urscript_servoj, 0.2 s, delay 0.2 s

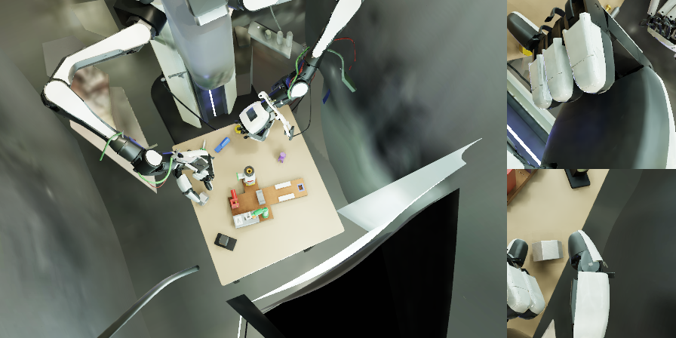R joints -32 -46 53 -123 45 -56, 405 -161 71, 53 -22 -81, 44 -75 49, 46, tips 42 109 67, 46 38 74, 22 75 5, 35 74 -9, 46 75 -28. L joints 47 -50 36 56 -24 50, 258 90 20, -37 -2 -93, 14 -99 -3, 35, tips 38 -104 73, 39 -44 75, 22 -73 14, 36 -74 -2, 51 -73 -16. Camera 766 -135 1452, -26 10 -96, 37 93 0
servoj([-0.5522, -0.7950, 0.9329, -2.1503, 0.7790, -0.9802]) # right
rq_move(129) # right
set_thumb([0.042, 0.109, 0.067]) # right
set_index([0.046, 0.038, 0.074]) # right
set_middle([0.022, 0.075, 0.005]) # right
set_ring([0.035, 0.074, -0.009]) # right
set_little([0.046, 0.075, -0.028]) # right
servoj([0.8271, -0.8744, 0.6352, 0.9689, -0.4133, 0.8796]) # left
rq_move(159) # left
set_thumb([0.038, -0.104, 0.073]) # left
set_index([0.039, -0.044, 0.075]) # left
set_middle([0.022, -0.073, 0.014]) # left
set_ring([0.036, -0.074, -0.002]) # left
set_little([0.051, -0.073, -0.016]) # left

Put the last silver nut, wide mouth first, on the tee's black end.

servoj([-0.6925, -0.8577, 0.9792, -2.0140, 0.7047, -1.1361]) # right
rq_move(113) # right
servoj([0.7546, -0.9252, 0.5885, 0.9430, -0.2938, 0.8807]) # left
rq_move(144) # left
